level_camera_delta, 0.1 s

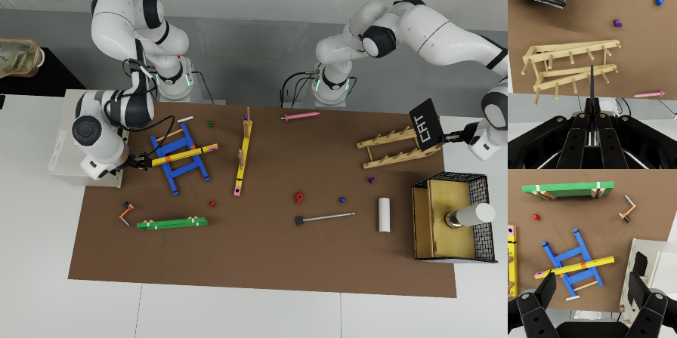R -401 1082 305, -1 100 -1, -100 -1 -4, 87. L 651 1111 420, -27 93 24, -96 -22 -19, 6. Camera 1449, 0 96 27, 100 0 0

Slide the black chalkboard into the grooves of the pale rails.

L430459514503497484495
